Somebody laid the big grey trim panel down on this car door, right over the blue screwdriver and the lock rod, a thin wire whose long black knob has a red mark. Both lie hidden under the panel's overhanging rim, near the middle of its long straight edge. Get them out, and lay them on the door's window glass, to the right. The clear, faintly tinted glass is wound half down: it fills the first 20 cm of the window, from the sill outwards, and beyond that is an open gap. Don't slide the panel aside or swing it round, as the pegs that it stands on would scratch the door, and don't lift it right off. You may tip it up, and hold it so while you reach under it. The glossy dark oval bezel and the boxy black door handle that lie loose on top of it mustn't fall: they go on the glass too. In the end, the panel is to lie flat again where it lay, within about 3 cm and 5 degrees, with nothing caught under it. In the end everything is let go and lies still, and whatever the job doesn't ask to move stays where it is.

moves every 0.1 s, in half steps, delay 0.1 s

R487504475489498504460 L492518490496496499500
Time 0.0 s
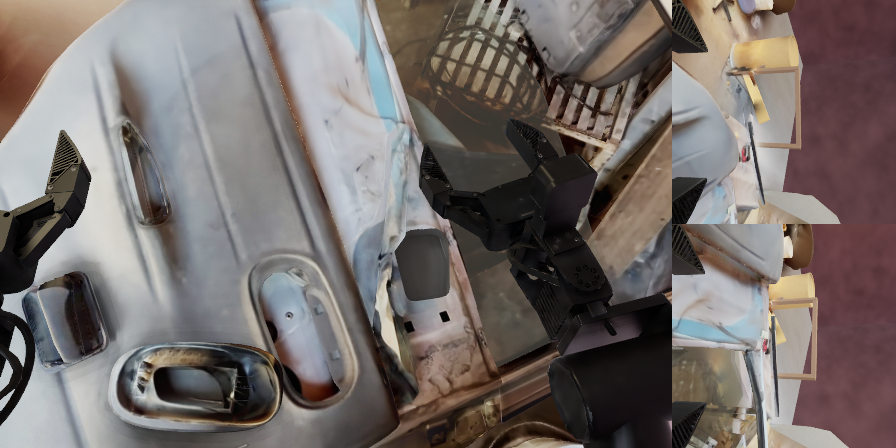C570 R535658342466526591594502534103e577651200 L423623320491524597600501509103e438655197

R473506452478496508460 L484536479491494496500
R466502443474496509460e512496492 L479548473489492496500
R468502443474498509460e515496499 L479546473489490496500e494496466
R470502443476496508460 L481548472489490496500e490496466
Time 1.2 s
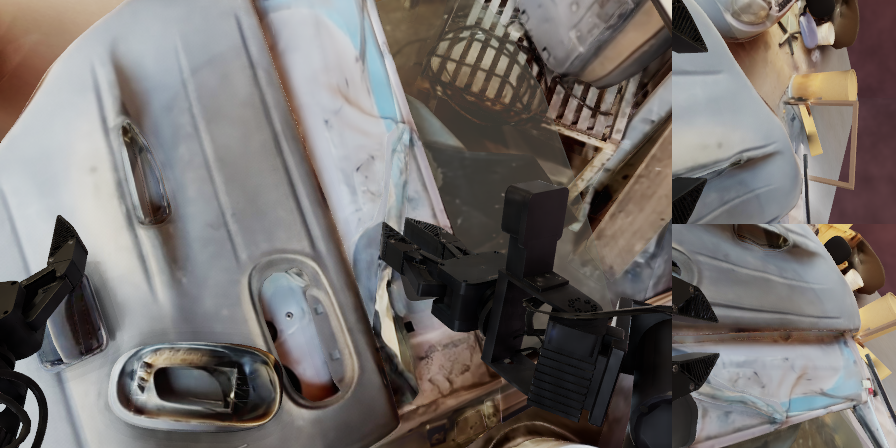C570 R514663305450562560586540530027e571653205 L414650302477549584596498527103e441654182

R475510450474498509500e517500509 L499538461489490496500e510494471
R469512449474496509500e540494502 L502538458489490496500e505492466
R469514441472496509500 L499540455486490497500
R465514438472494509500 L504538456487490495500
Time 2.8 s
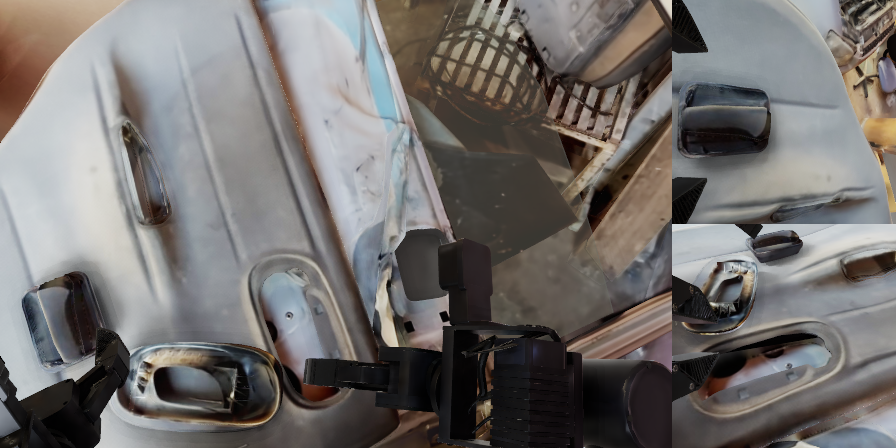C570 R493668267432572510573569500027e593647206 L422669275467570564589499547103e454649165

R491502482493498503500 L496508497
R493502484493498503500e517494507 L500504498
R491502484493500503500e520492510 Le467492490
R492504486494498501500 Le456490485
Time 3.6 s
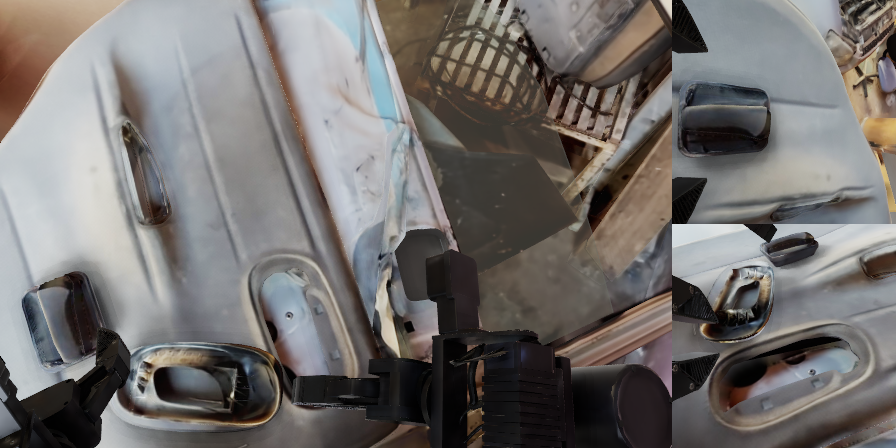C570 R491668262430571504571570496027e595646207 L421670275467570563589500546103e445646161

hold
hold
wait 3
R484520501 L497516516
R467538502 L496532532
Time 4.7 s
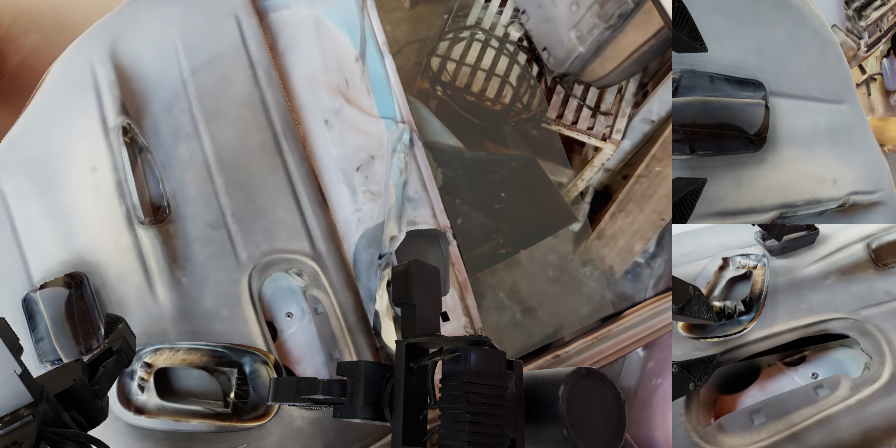C570 R482678262430571504571570495027e589649208 L419678281468571563589500546103e435646163

R489510502502500500474e506500511 L495512517502500500460
R500506502502500500474 L498502508502500500460e485498503
R502502502500500500483 L502498502500500500460e485496501
R504508499500498498493 L500500500498500502460
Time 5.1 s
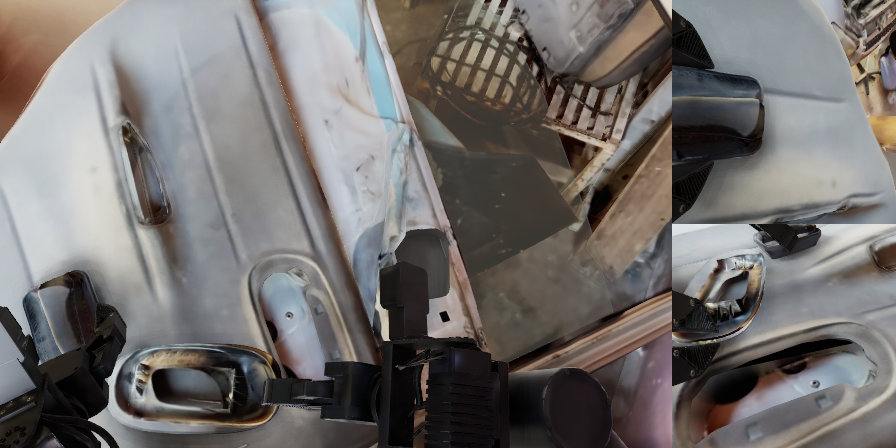C570 R480679263428570505570572495009e589649209 L419679283468571563589500546080e433646164

R504508501500500498493 L500500502500500500460
R504508501500500498493 L500500502500502500460
R504508501 L500500500500502500460
R511488508 L505476507
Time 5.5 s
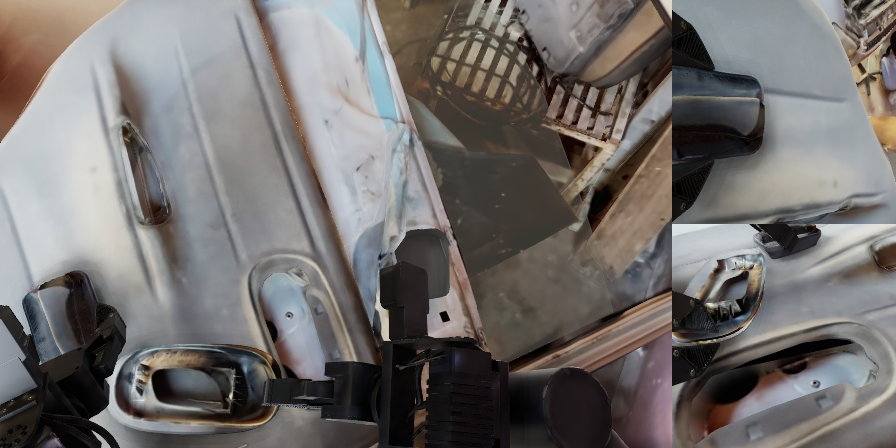C570 R480679263428570505569572495009e589649209 L419679283468571563589500546080e432646165

R515468515 L508454512
R515456525 L506434524
R515452529 L501430527506498501490
R513446527e518498546 L503430527506498501490e463508554
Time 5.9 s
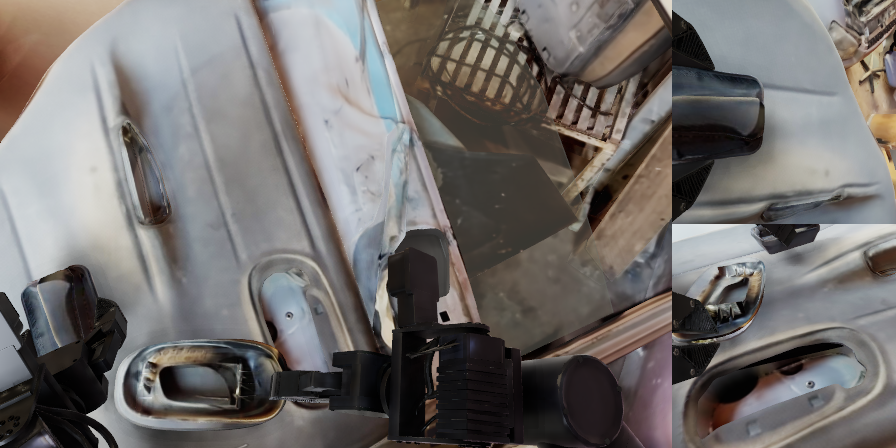C570 R483671265429571503571571495007e590650213 L421670285469572562589501545080e431649173

R513448527e523494551 L503432525e441498552
R507470518 L501462516
R500488508 L498484512
L499496504
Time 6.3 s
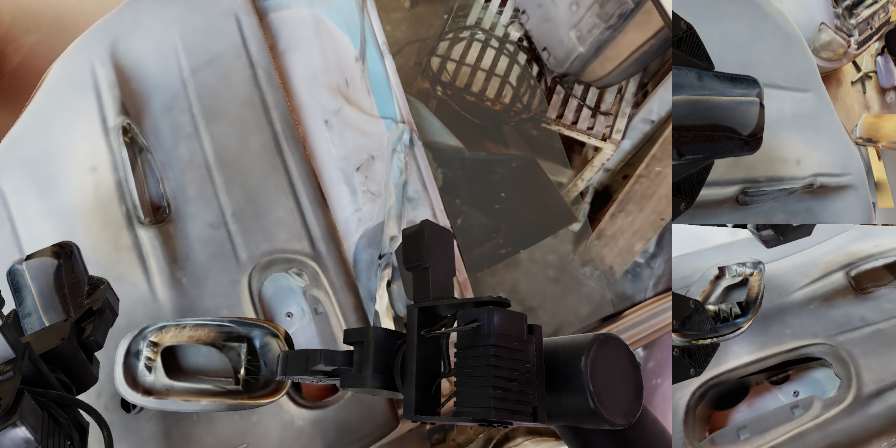C570 R485665268429571504570571495007e593649218 L422662287468571563589500545080e426650180

L499496504
L499496504
L498496502
L498496502
hold
L498498502
L498496502
L500496502
L498496502
L498496502
R524500515500506498494 L498498502
R549500530500512498494 L498498502
R564504537500516498494 L500496502
R564506537501516496494e557468489 Le482492497
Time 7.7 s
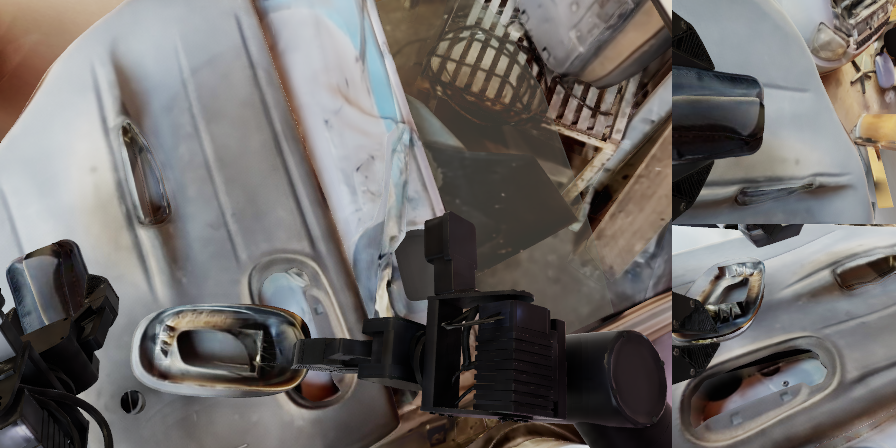C570 R492664273430571510570571491007e598646217 L422662288468571563589500545080e426650180

R564506537501514496494e554466492 L527498505502510500490e480492496
R564506537501514496494 L558500505502520500490
R561508540500516498494 L572498506502524500490
R559506540500516498494 L572498506502524500490
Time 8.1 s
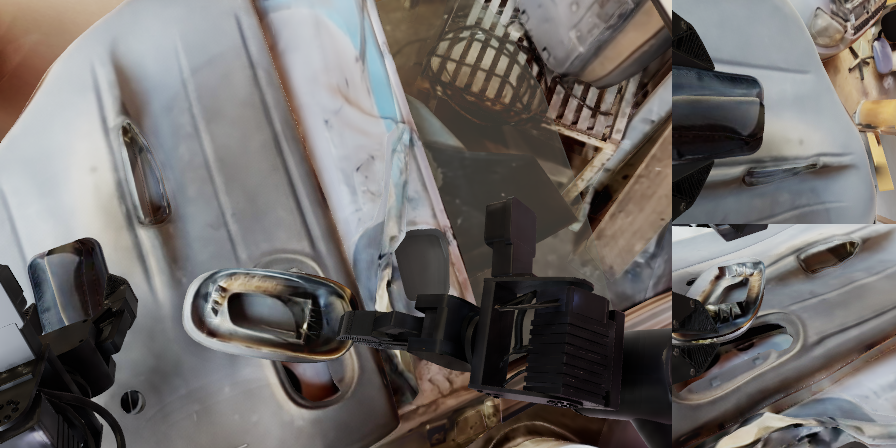C570 R504664281432571517569571485007e606641214 L431663288475571566593500536080e424649180

R561510542501516496494 L572496508502524498490
R561510542501516496494 L572494508502524498490e487498516
R561512544499516496494 L571494510502524500490e484498519
R558512546500514498494 L571494510504526501490
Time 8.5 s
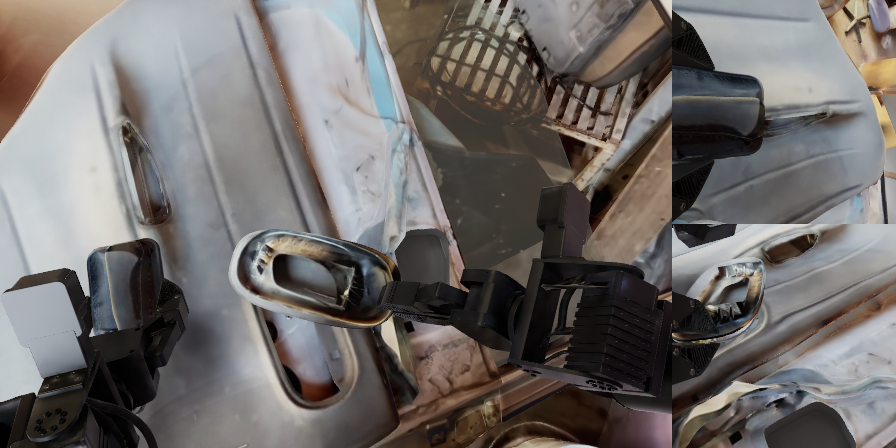C570 R516665290435572525568569477007e610638212 L445663289487571569598499520080e423649182

R556512548500514498494 L571494510504526499490
R556512548501516496494 L572494508502524498490
R553512551500516498494 L571494510502524500490
R553512551500516498494 L571496510504524501490e487500536
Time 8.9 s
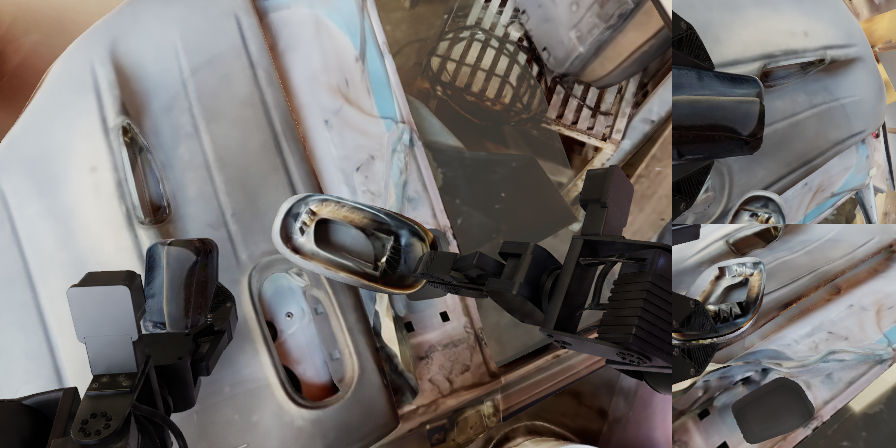C570 R526667300439572532566569471007e612636211 L460663290500570571600498502080e422650187

R553512553500516498494 L571496512504522499490e483498535
R550512557500516498494 L570498507502524498490
R550514559501516496494 L569498509502524500490
R546512558500516498494 L569498511504524501490
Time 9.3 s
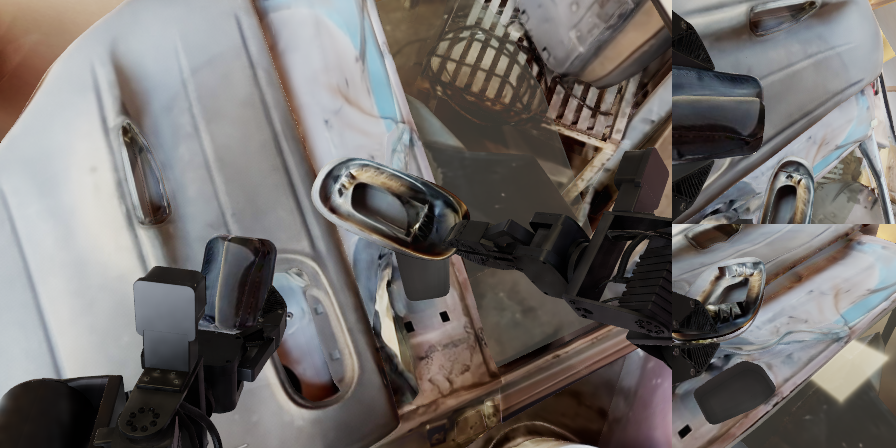C570 R536669311444573539564568464007e612636213 L475664291512569571599498485080e421650194

R546510558500516498494 L573496512504524499490e493498546
R548512558503516496494 L572498508502524498490e489496549
R548512558503516496494 L569500509502524500490
R548512558500516498494 L569500511504524501490
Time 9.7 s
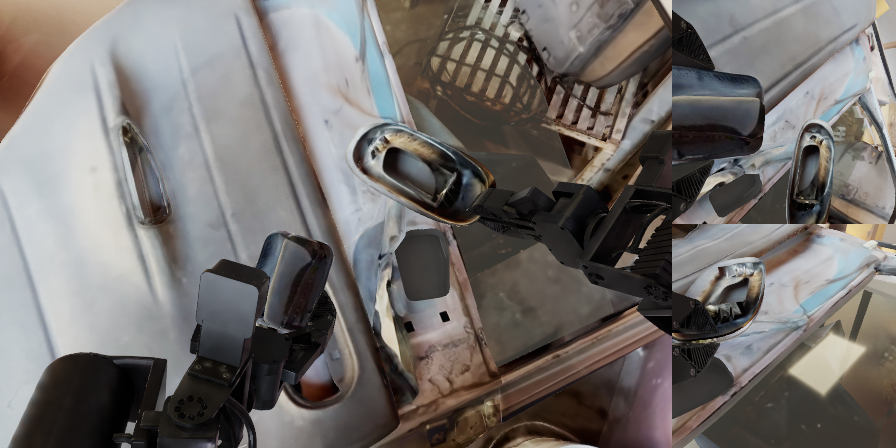C570 R544672322449573545560568458007e612637217 L489665292525569568595497469080e421650203

R548510558500514498494 L571500510504524499490e499494549
R546512558500514498494 L572502508502524498490e494492552
R546514558502516498494 L567504511504524501490
R544516555502516498494 L569504511504524499490
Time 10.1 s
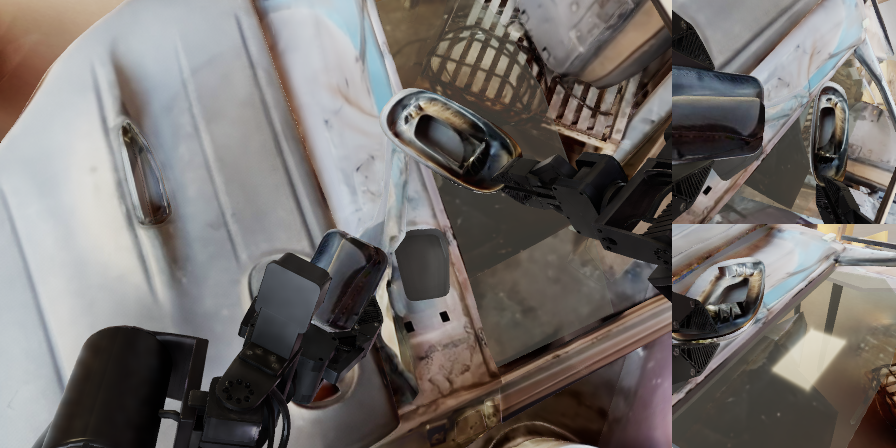C570 R554674334455573551556568452007e611637222 L504667294537568564588497453080e422650212

R543522553500518498494 L572504508502524498490
R543526553500518498494 L570504507502522500490
R538534548500512500494 L569504509504522499490e505486556
R534542543500506500494 L572506508504524499490e501480557
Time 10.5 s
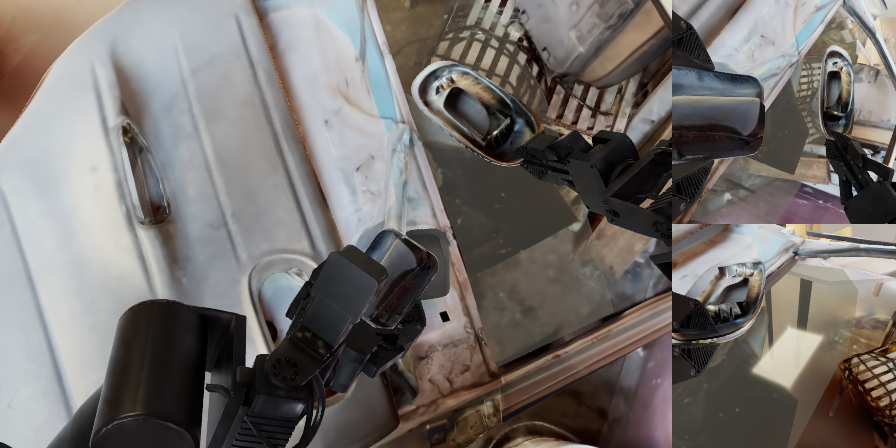C570 R562679345461573556550568447007e610638226 L519669294548566557579496439080e425649221

R528554532 L566510509504524501490
R524562525 L567508511502524500490
R519568518 L569508509502524498490
R518570514 L569508511504522499490
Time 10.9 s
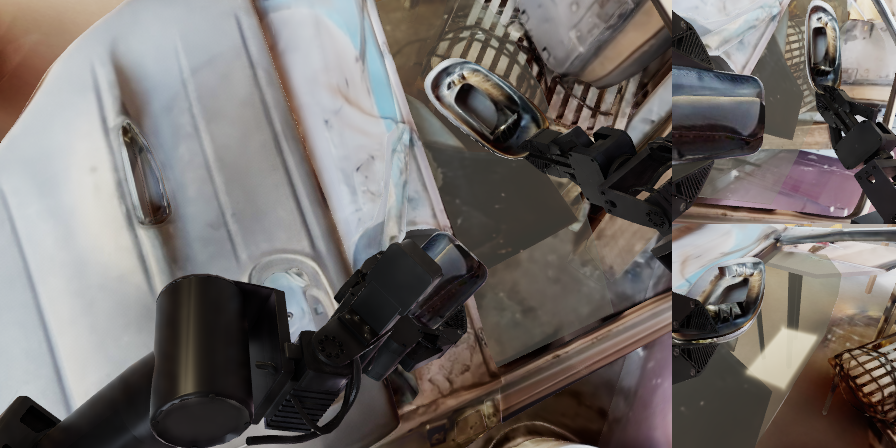C570 R566689350462573557550568447007e609638230 L531672295556566550569496427080e427646229

R511558506 L570510507504524501490
R506544501 L572508508504524499490
R500522500498500498520 L569508509504524499490
R500510498498500498520 L568512507502524500490
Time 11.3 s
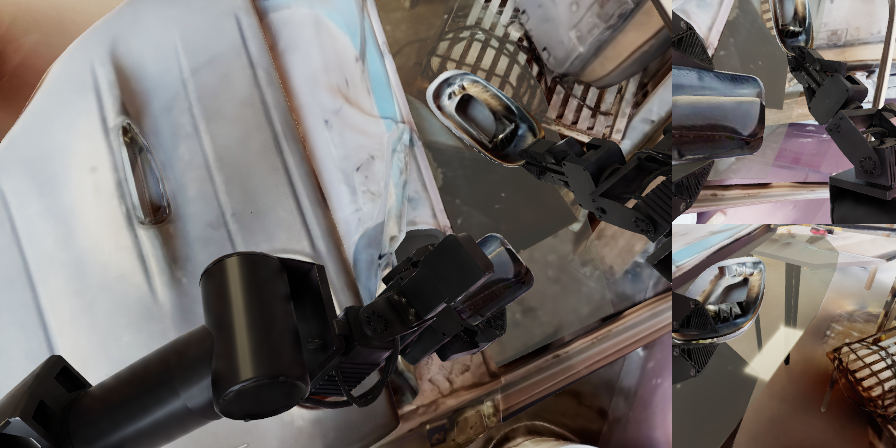C570 R568698352462573557550568447008e608639233 L545676296564565540555497417080e431642239

R500506498498500500516 L566518509504526501490
R502506498498500500507 L564522508504530499490
R511486486 L555534509502520500490
R515464474 L549542511504508501490
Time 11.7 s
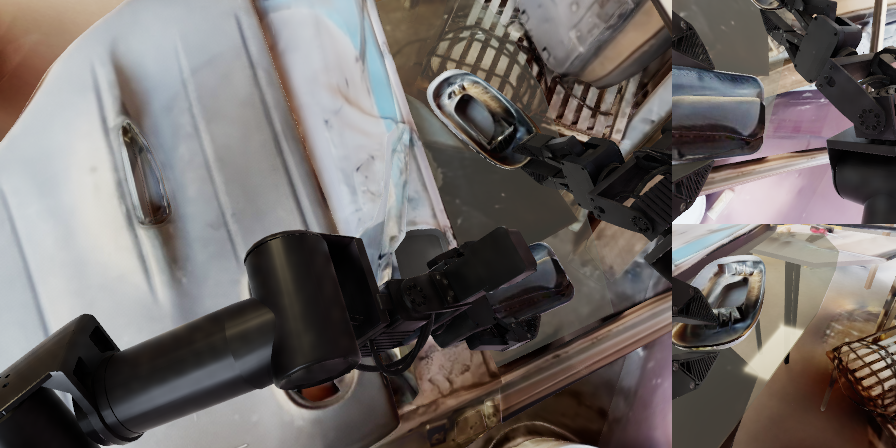C570 R568697351462573556550568446026e609638232 L559682298571564528538498408080e437638247

R518454479 L538552501
R513458484 L525558499
R510476492 L513540496
R507482495 L511532496
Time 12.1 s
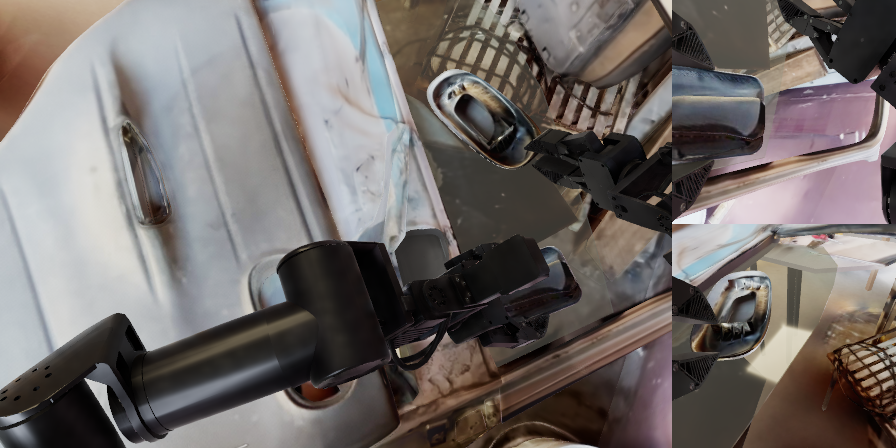C570 R570688349462573557550568447026e611637229 L564693298571564528537499407080e443638247

R507482495 L515530499
R507478497 L511534498
R507484495 L509526496
R507486495 L507516497
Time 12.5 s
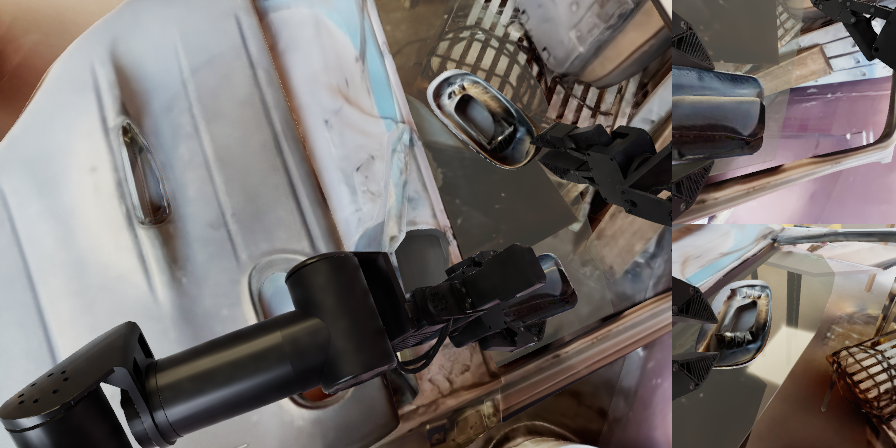C570 R570684348462573556550568446026e612636229 L565698299572564528537499407080e444639246

R507488497 L507512497
R507488497 L506506499
R505490497 L505506497e503494507
R505490497 L504506499e503494507
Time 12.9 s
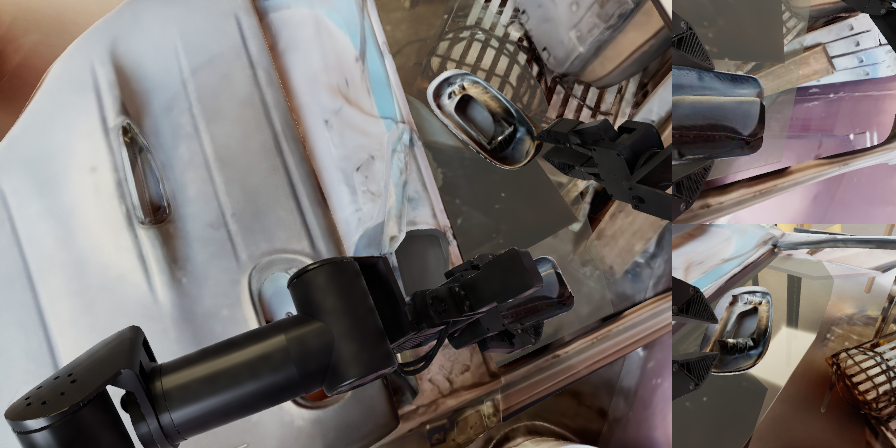C570 R570680348462573556550568446026e613635229 L566702298572564527537498407080e445640246

R505490497 L501506504
R507494497 L503502505
R507500497 L506498501
R505504497 L506494499
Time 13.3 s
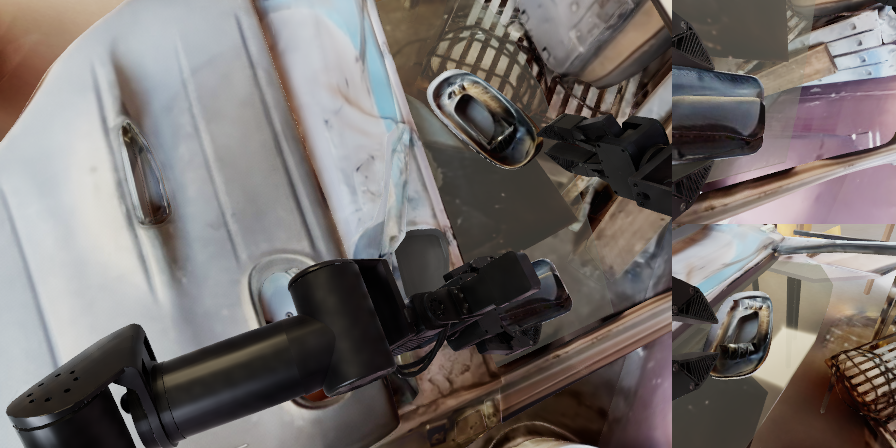C570 R570678348462573557550568446026e613635229 L566703298572564528537499407080e445640246

R505506497 L504494499
R505506497 L504494499
R504504499 L504494499
R504504499 L504494501
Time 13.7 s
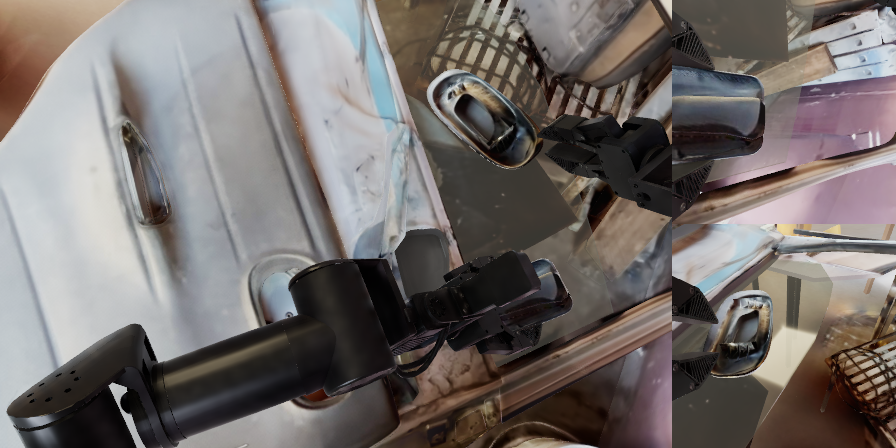C570 R571679347462573556550567446026e613635229 L566703298572564527537499407080e445640246

R504504499 L504494501
R504504499 L504496501
R504504499 L504496501
L504496501
L502496500
L502496500
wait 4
L502498500500500500517
L502498500500500500517
L502498500500500500515
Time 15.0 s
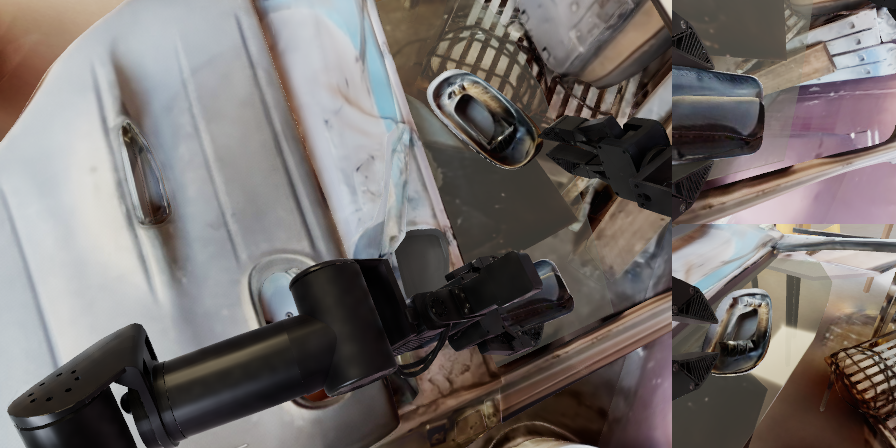C570 R571679347462573556550567446026e613635229 L566703298572564527537499407085e446640246

L500500500500500500507
hold
hold
hold
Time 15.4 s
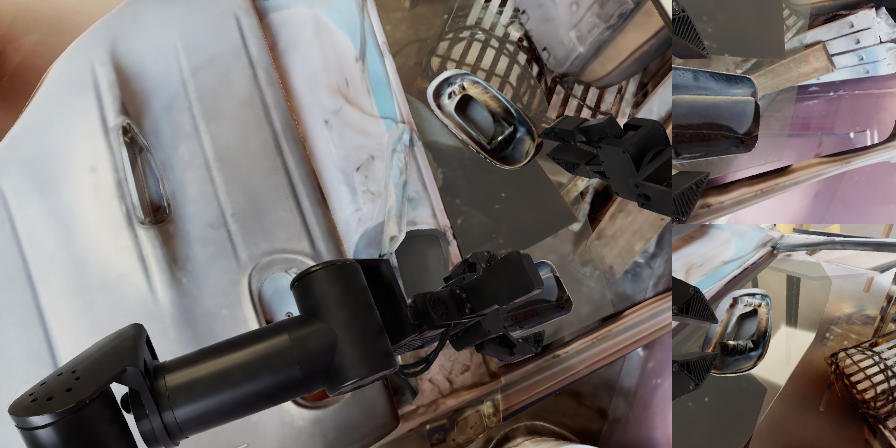C570 R571679347462573556550567446026e613635229 L566703298572564527536499407096e445639247

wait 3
L492472500
L484444497
L481432504503506505500
L479436504504514509500
L478436506509524514500
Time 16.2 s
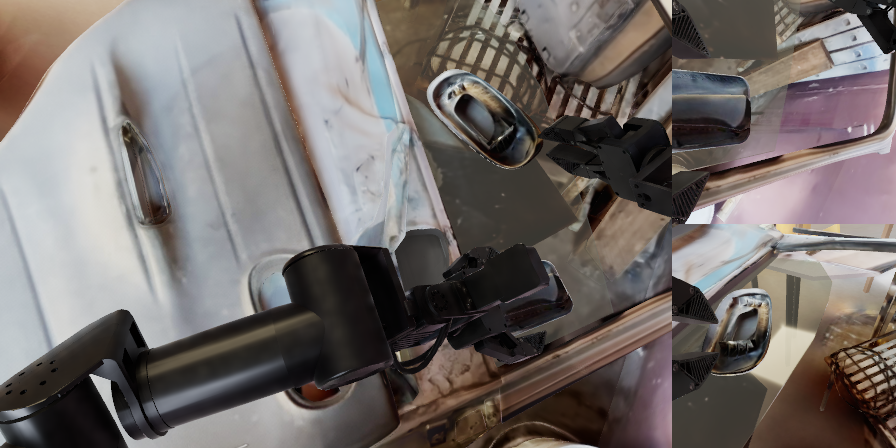C570 R571679347462573556550567446026e613635229 L563691296571566523531500405096e442634251

L476438506511530516500
L473442505513532519500
L469448504512532521500
L458458504512532521488
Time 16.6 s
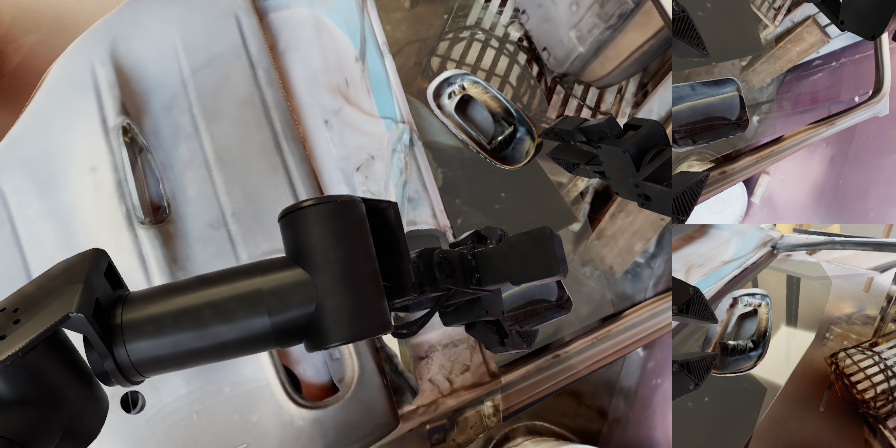C570 R571679347462573556550567446026e613635229 L558680295566574511508508401096e439622261

L453464503515532519488
L451478503513530519491
L453486503512530521500
L451492503512530521500
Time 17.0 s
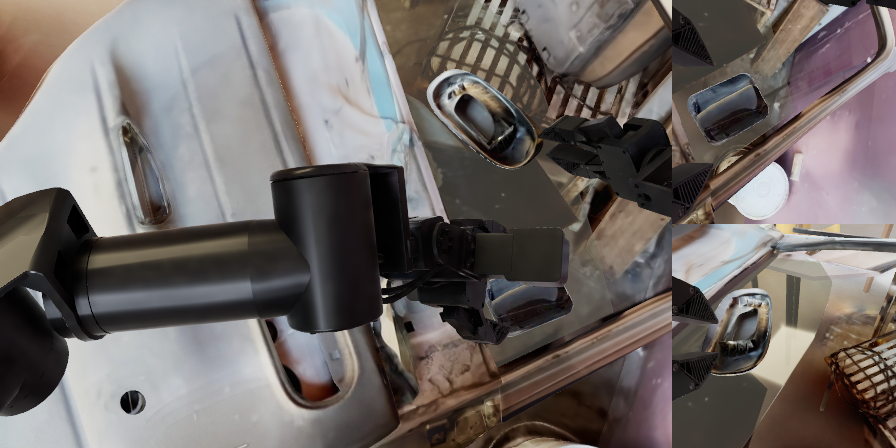C570 R571679347462573556550567446026e613635229 L549675293557582502483515403085e435607268

L449494502513532519500
L441502501510532520500
L437504500510530520500
L435506500512530521500e479464502
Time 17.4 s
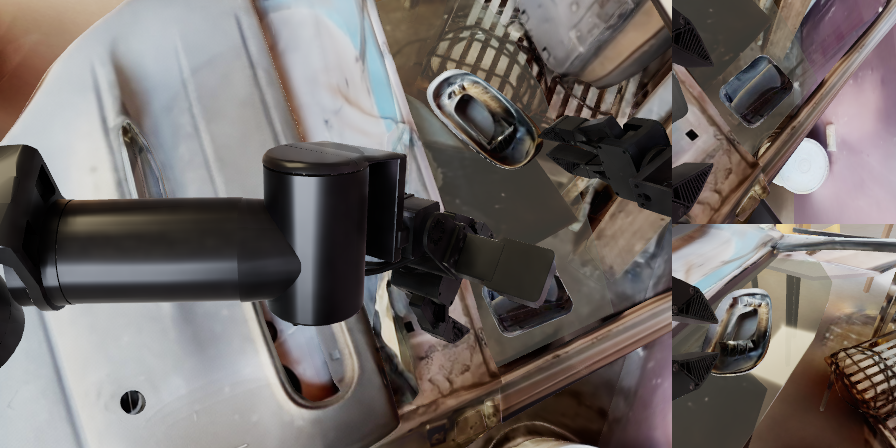C570 R571679347462573556550567446026e613635229 L539675292545589496458517411085e432596270

L433506497510532520500e478468500
L438508492509532518500
L435508498511530518500
L433506497510530520500
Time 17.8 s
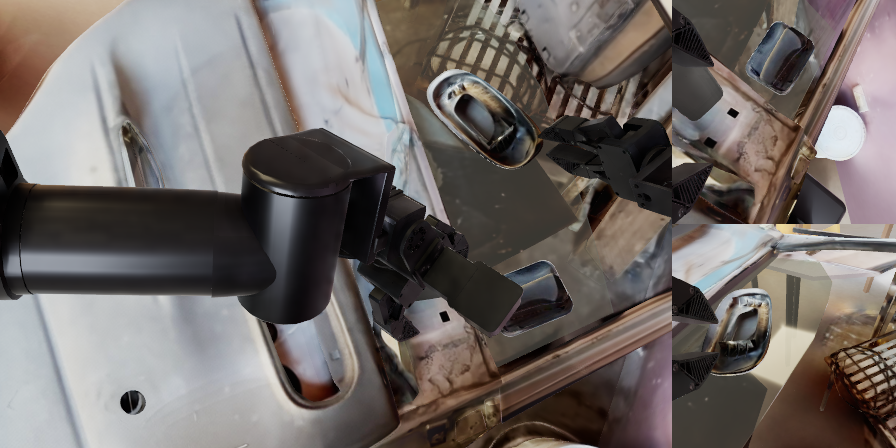C570 R571679347462573556550567446026e613635229 L528676290533594493438517423085e429590271

L435506498510530520500
L437506498510530520500e485478495
L436506496508530520500e483484495
L462504495504516509500
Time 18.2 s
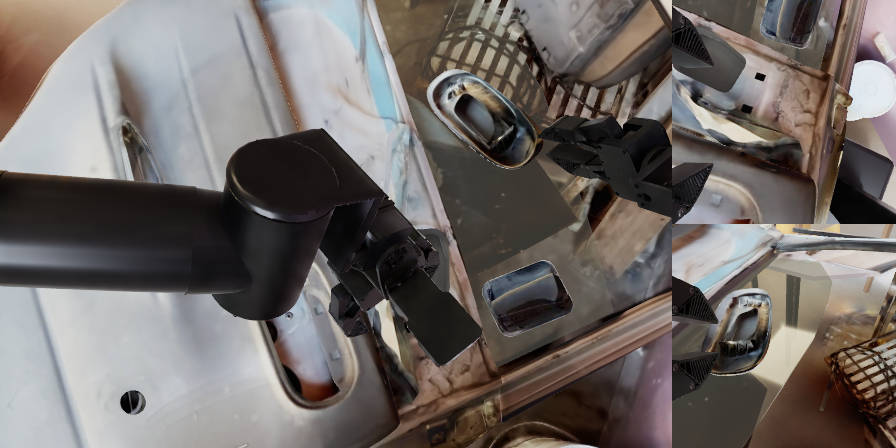C570 R571679347462573556550567446026e613635229 L514678289516599494418510444085e427583270

L466504497504514509500
L462504497506520511500
L460504496506520513500
L476502499503510507500
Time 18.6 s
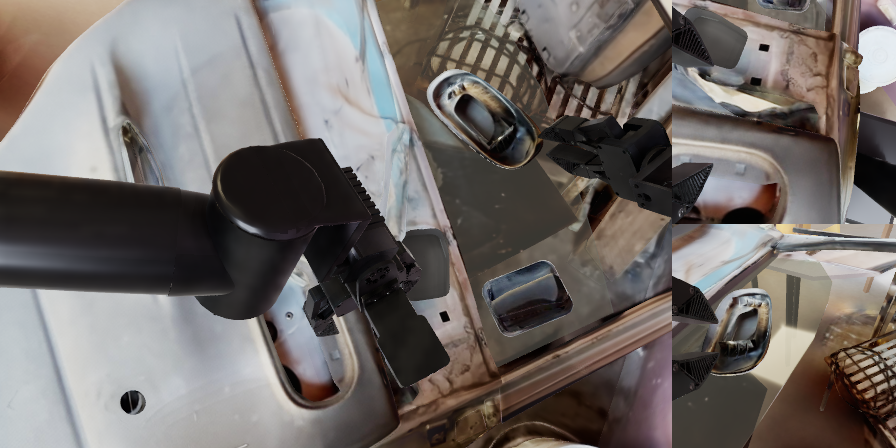C570 R571679347462573556550567446026e613635229 L507678288508600497411506455085e425581270

L482502501503508505500e491508496
L478502500503510507500e489510496
L483504493501508504500
L487502495501508504500
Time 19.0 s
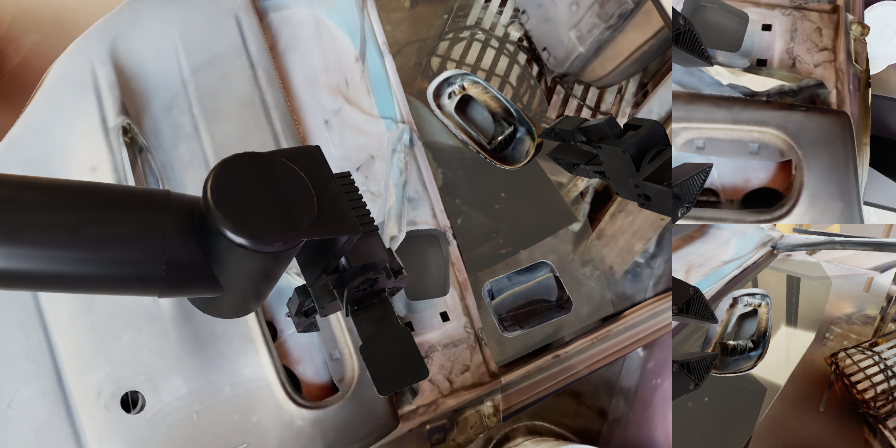C570 R571679347462573556550567446026e613635229 L503678288504600499408503461085e423580269

L483504495501508506500
L482502501503508505500
L484502499501508504500
L488502500e493510497
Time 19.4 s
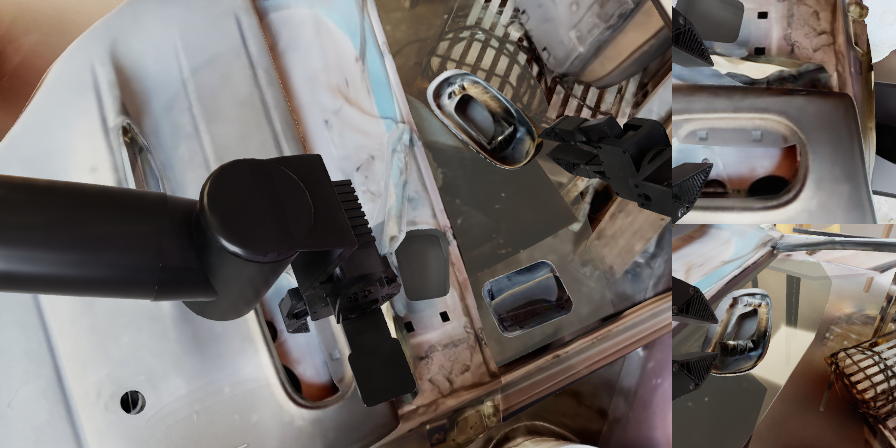C570 R571679347462573556550567446026e613635229 L500679287501600499406501467085e423579269

L494502501e493512497
hold
hold
hold
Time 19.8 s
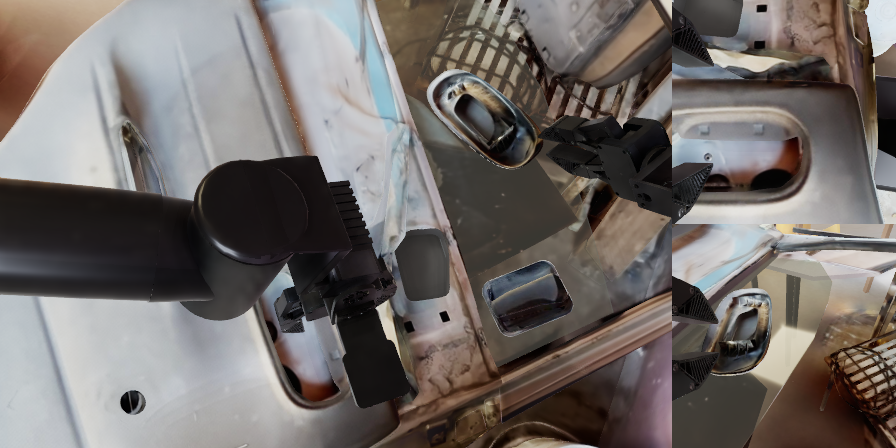C570 R571679347462573556550567446026e613635229 L499679287500600499406500467085e423581269

hold
L497514516
L496528532
L496538532
L496538520
L498526510
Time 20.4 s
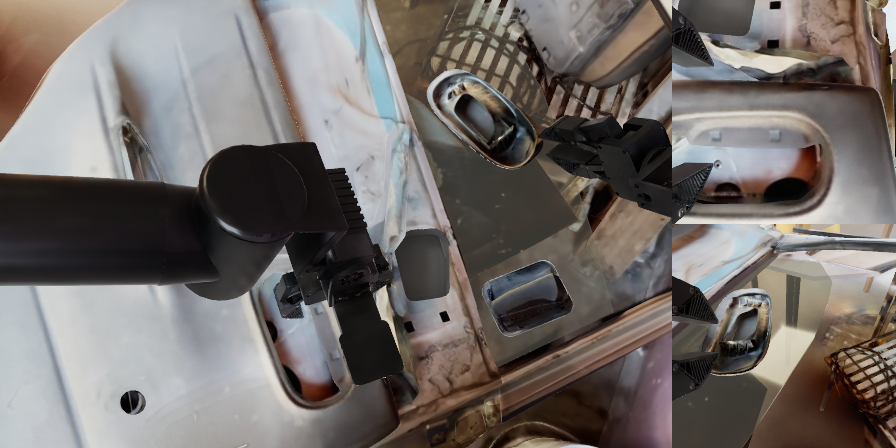C570 R571679347462573556550567446026e613635229 L498685293500600500406500467085e424584269

L499520504e500526498
L502520502e498530498
L502522498
L500518498
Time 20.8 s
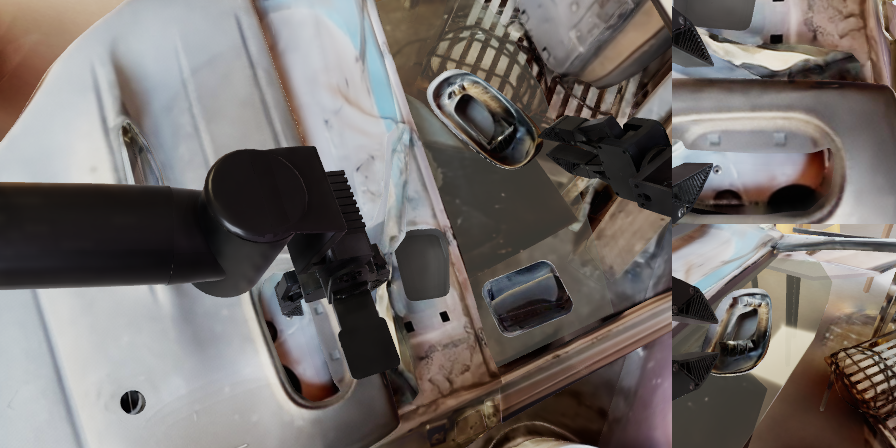C570 R571679347462573556550567446026e613635229 L498689294500600500406500467085e424587269

L500516498
L500516498
L500518498
L500518498e499524496
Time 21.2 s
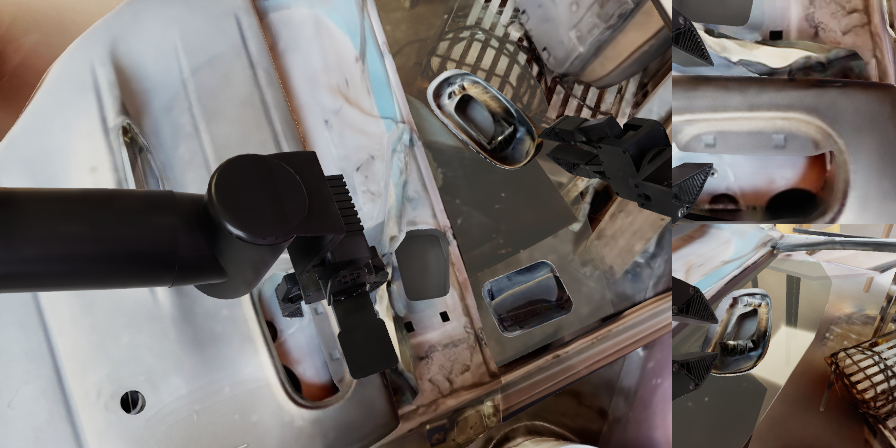C570 R571679347462573556550567446026e613635229 L498691294500600500406500466085e424589269

L501512496e499520496
L503504496
hold
hold
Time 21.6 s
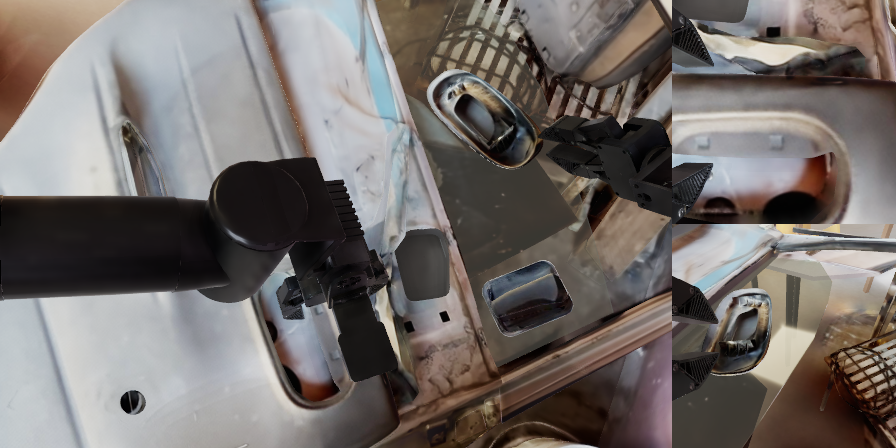C570 R571679347462573556550567446026e613635229 L498693294500600499406500467085e424592269

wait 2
L500508498502500500495
L500516498502500500495
L501516496500502500490
L500512498498502500492
R480498490508488491505 L500506500500500500460
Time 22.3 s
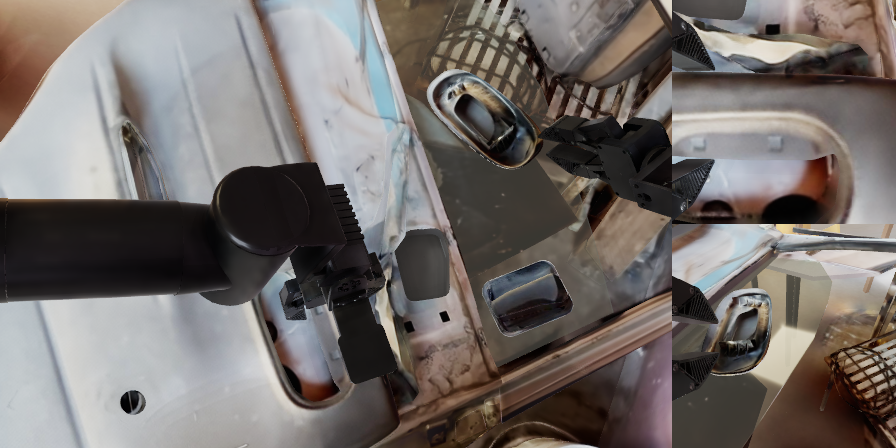C570 R571679347462573556550567446026e614635228 L498695294500600500406500467076e425593268

R461494480515476485505 L500504498500500500460e497516495
R448494472516470483500 L499504496500500502460e495518495
R451496470514470480500 L499504496498500500460
R448496472516468481500 L499494496498500498460
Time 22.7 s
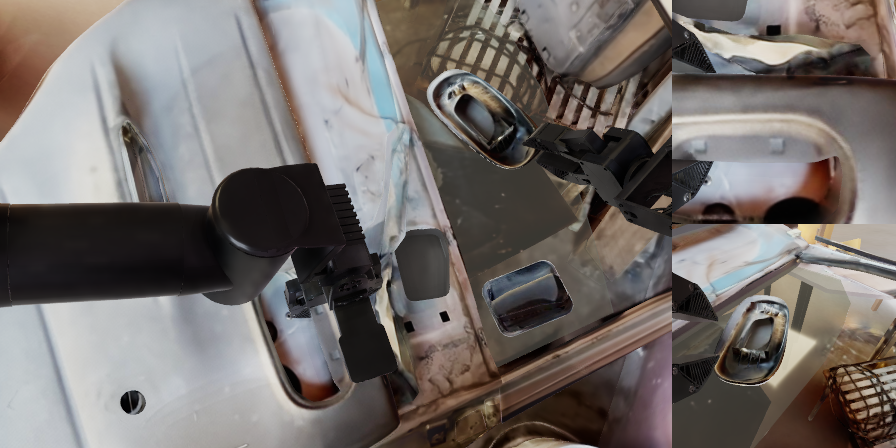C570 R563678343461572557568564465031e615633227 L499695295500600500405500467070e424595268

R448496472516468483500 L499486496497498495490
R449496470514470482500 L496472497495498493490
R448494472516470483500 L498462502496498489490
R448494472516470483500 L495450503494498487490
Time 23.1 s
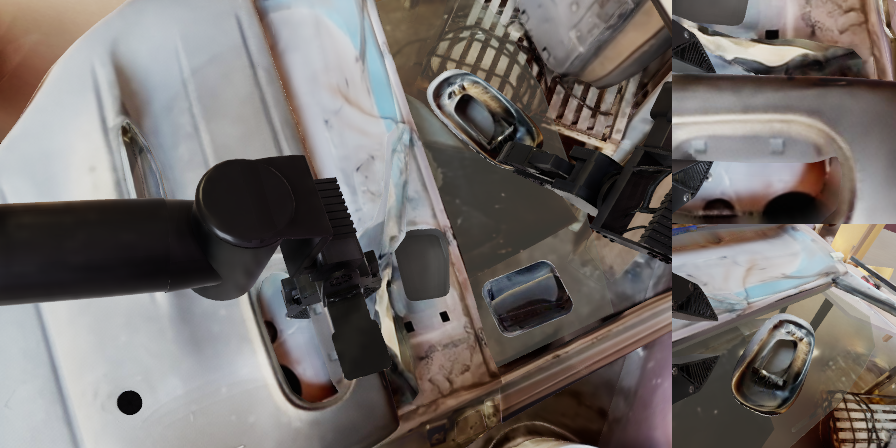C570 R554676338459571557582557489031e618631227 L499691294505600498406504468070e420593267

R449496470516470481500 L493442503495498485490
R447494469516468483500 L491438506495498483490e456490477
R447496469514468482500 L489438506495498483490e458492478
R450494472516470481500 L488440508495498483490
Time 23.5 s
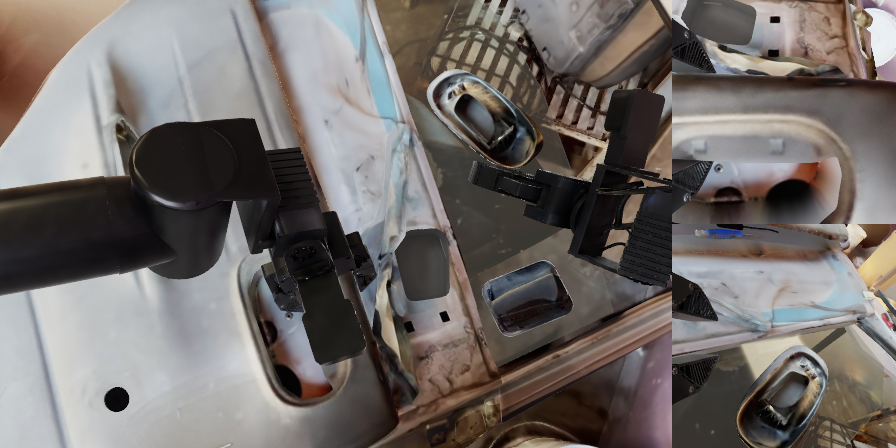C570 R545676333457571556589544513031e619628229 L497679294517598493407514467070e413591263

R446490473518468483500 L486442509495498483490
R445492471516468483500 L483442513495498483490
R448492472516470483500 L483442513495498483490
R446490471516470483500 L481442515495496485490
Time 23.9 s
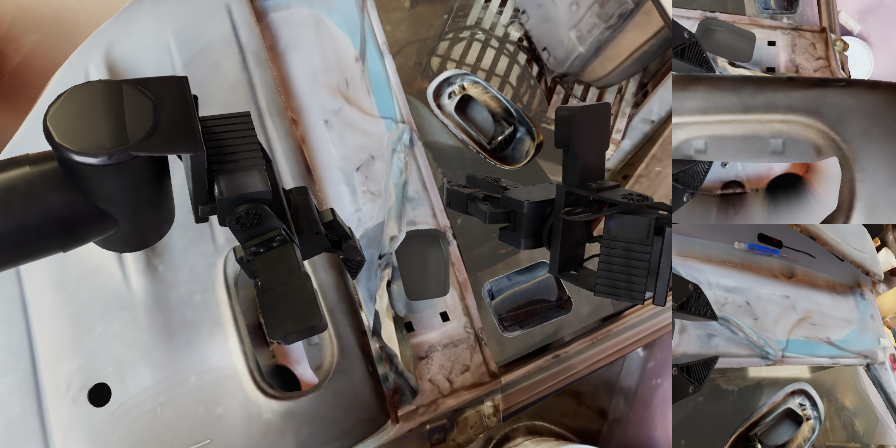C570 R535675327454570555588528537031e621626232 L495668294529595488409524467070e406588259

R446490471516468483500 L479442516495496485490
R452490476515472485500 L481442515497498485490
R463492483511478488500 L483450515498498489490
R469494484508482491500 L485458513500498492490
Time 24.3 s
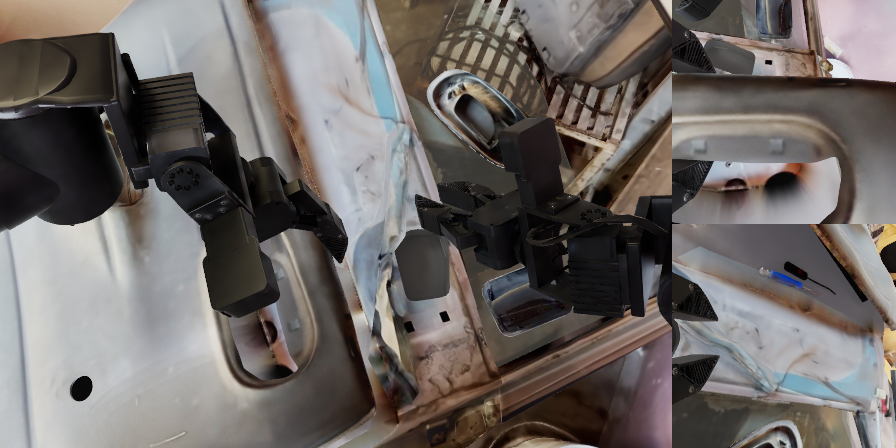C570 R527674322453571552582514555031e620625237 L491658296538591485412531466070e401587256

R476492489507488493500e492506511 L488462510499498494490e488502489
R476494487507488493500 L490468508499498494490e490504490
R478494490507488495500 L495478507
R480494490505488497500 L497482506
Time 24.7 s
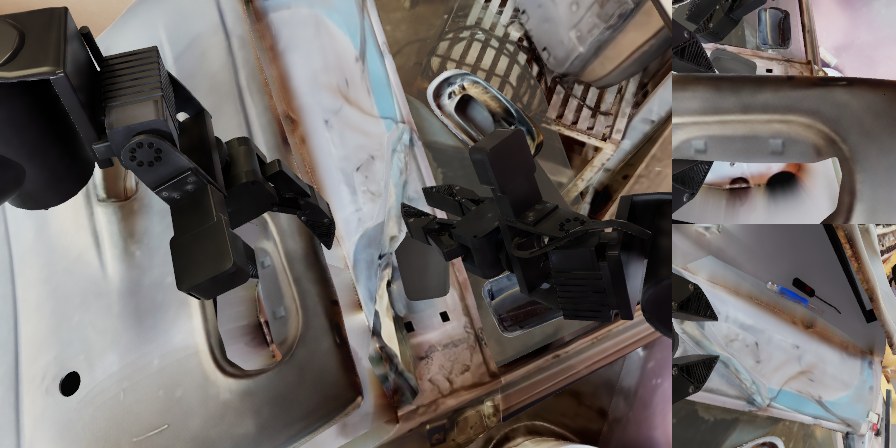C570 R523674321452570552578506563031e619625240 L489653297541590485413534465071e400587254

R483496491505490495500 L499482504499498496490
R483496491505492495500 L497480506
R482496490505492495500 L497480506499498496490
R483496493503492496500 L497482504
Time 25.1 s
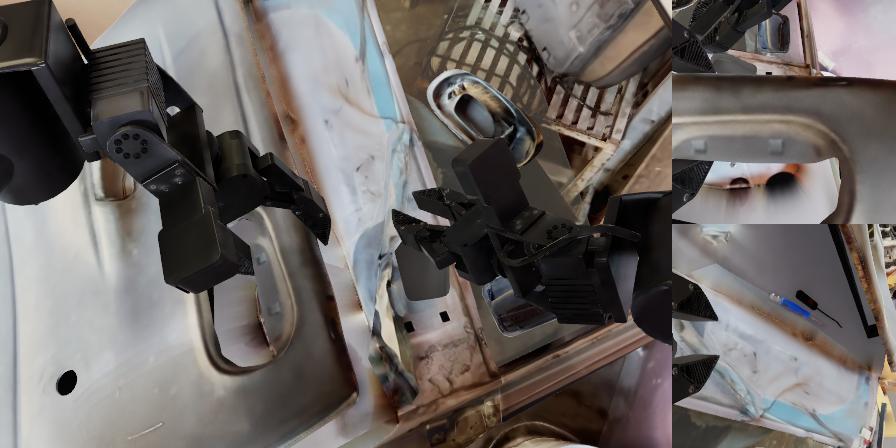C570 R520673319452571552574501567031e619625241 L488651297543589484414535464071e399586253

R489496496 L499486504
R494496499 L502490502
R496498497 L502490502
R496498497 L502490502
